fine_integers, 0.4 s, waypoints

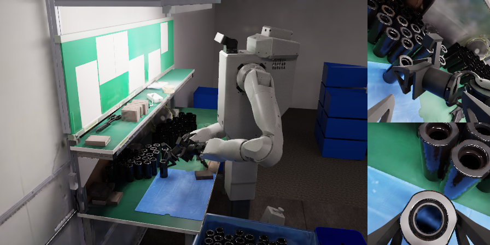R 464 -47 85, 71 6 -70, 8 -100 0, 54. L 372 62 227, 53 -78 -33, -46 -59 66, 75. Camera 557 1793 1029, -11 -93 -34, -99 11 0
46413,-4663,8479,-28700,-1198,-11961,5428,37233,6202,22711,20087,-1981,9190,7492

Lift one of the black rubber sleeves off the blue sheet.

45494,-4102,14229,-27983,-864,-11998,3692,37387,6863,21999,18813,-720,9109,7574
